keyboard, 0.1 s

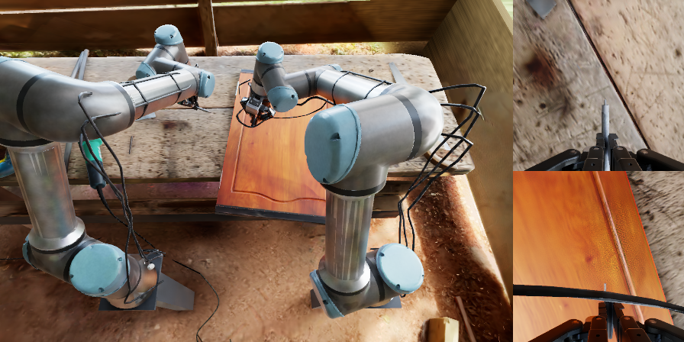R 1 866 679, -14 99 1, -91 -13 40, 11. L -232 876 757, 9 100 -1, 46 -3 89, 7. Camera 945, 1 88 47, 100 -1 0

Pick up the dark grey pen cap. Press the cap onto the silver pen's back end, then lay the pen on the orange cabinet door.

R> d15 w12 i2 q2 j5 x10 L> d25 r1 s10 i1 e6 l4 x7
